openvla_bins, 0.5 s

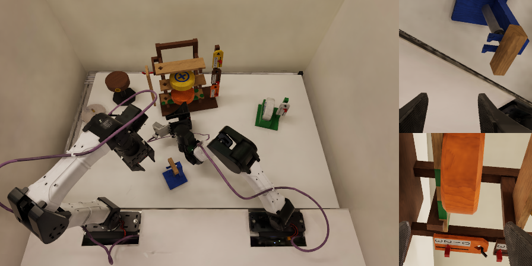R -68 -101 1065, -25 -80 55, -5 -56 -83, 72. L -180 101 813, 9 37 92, 71 -67 20, 39. Camera 964, 1 -50 -86

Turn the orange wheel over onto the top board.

125 109 139 135 125 138 222 128 128 128 128 128 128 123
